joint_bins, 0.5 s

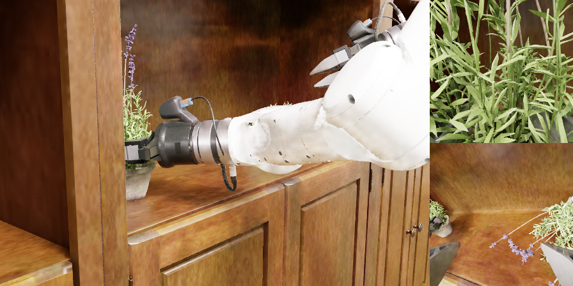R joints 69 -13 -100 -125 109 -11 -2, 474 -187 189, 77 49 -42, 34 -86 -37, 87. L joints 64 -60 -37 -80 -45 -10 56, 637 251 86, 94 33 -12, 33 -94 1, 51. Camera -91 884 284, 61 -76 -19, -78 -63 0

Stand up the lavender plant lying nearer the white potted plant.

128 128 128 128 128 128 128 255 155 157 127 45 134 151 170 255
